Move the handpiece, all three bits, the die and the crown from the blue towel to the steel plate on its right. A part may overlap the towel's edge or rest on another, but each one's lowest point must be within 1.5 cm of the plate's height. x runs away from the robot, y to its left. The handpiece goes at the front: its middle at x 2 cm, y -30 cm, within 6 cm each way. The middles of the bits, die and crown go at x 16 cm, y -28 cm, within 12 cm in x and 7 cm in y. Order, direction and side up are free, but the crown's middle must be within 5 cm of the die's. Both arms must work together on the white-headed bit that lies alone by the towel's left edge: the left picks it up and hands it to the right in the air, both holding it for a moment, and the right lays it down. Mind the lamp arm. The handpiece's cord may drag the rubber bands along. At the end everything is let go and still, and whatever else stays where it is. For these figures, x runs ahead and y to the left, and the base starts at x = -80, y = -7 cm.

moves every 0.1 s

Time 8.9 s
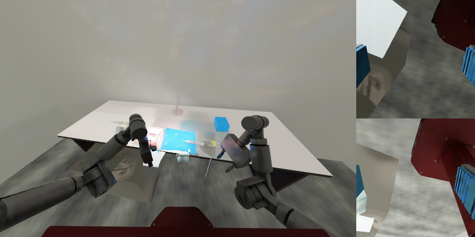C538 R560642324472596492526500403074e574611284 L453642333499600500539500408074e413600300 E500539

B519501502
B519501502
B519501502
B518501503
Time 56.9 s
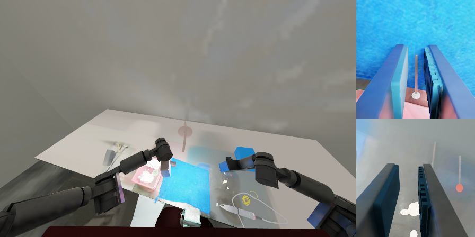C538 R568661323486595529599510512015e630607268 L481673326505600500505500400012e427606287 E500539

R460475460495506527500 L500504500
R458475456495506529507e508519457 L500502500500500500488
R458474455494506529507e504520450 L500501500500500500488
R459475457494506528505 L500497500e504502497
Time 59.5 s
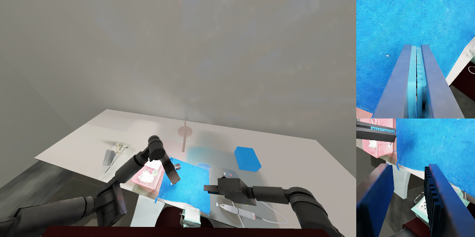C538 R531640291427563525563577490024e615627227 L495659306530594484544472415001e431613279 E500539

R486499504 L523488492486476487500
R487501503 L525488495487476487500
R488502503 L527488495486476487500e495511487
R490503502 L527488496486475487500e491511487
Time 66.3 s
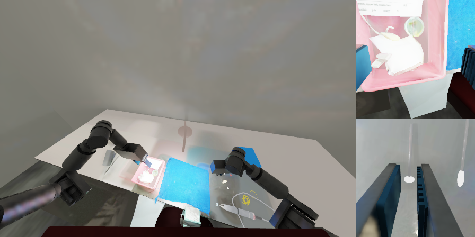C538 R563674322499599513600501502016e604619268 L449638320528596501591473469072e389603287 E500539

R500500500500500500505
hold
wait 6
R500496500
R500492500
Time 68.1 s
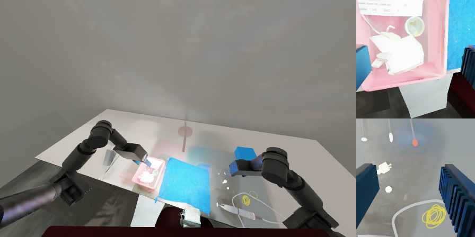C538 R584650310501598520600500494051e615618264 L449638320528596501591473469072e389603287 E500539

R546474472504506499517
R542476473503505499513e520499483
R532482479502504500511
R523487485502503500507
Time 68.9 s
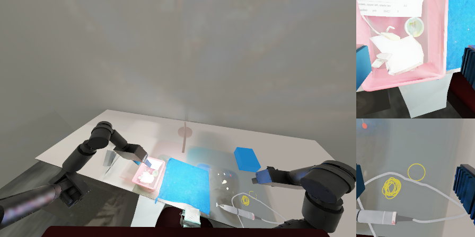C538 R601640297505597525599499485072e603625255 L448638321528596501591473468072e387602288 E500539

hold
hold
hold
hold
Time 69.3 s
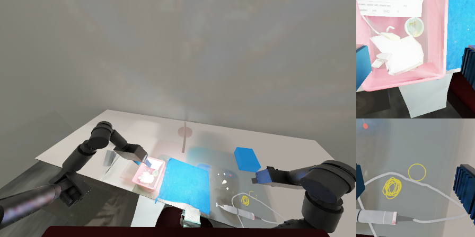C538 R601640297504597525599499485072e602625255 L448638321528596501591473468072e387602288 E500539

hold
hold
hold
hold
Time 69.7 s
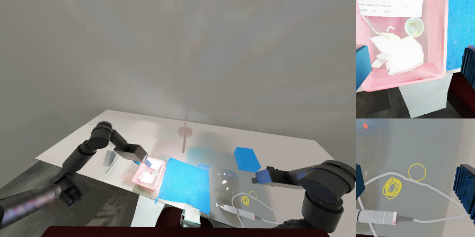C538 R601640297504597525599499485072e602625255 L448638321528596501591473468072e387602288 E500539

hold
hold
hold
hold
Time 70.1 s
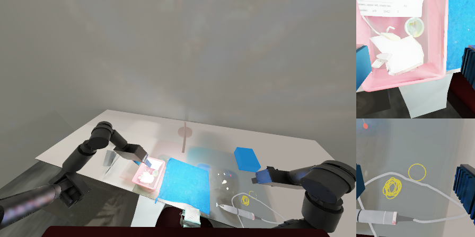C538 R601640297504597525599499485072e602625255 L448638321528596501591473468072e387602288 E500539

done
